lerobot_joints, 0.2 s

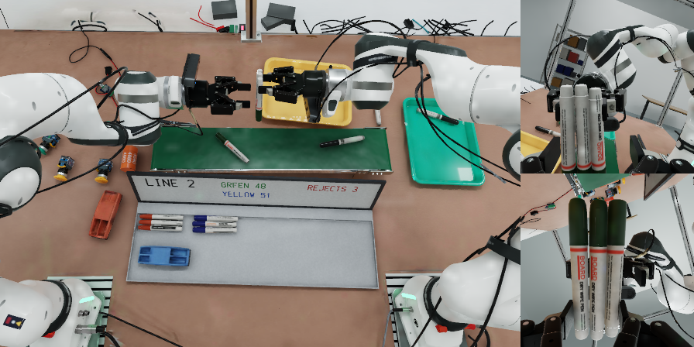R joints -14 36 44 -108 93 124 57, 559 -29 301, 0 100 0, -94 0 35, 51. L joints -18 29 -10 -109 -106 111 122, 533 4 281, -3 -100 -1, -94 2 34, 76. Camera 7 3 1092, 34 -3 -94, -1 -100 3
{"right_j1.pos": -14.0, "right_j2.pos": 36.3, "right_j3.pos": 44.4, "right_j4.pos": -107.5, "right_j5.pos": 93.3, "right_j6.pos": 124.2, "right_j7.pos": 57.3, "right_grip.pos": 57, "left_j1.pos": -17.7, "left_j2.pos": 29.3, "left_j3.pos": -10.3, "left_j4.pos": -108.7, "left_j5.pos": -105.8, "left_j6.pos": 110.6, "left_j7.pos": 122.2, "left_grip.pos": 85}

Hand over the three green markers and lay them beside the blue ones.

{"right_j1.pos": -13.8, "right_j2.pos": 36.4, "right_j3.pos": 44.4, "right_j4.pos": -107.4, "right_j5.pos": 93.3, "right_j6.pos": 124.3, "right_j7.pos": 57.2, "right_grip.pos": 13, "left_j1.pos": -19.6, "left_j2.pos": 33.3, "left_j3.pos": -11.1, "left_j4.pos": -103.2, "left_j5.pos": -107.8, "left_j6.pos": 113.6, "left_j7.pos": 121.8, "left_grip.pos": 86}
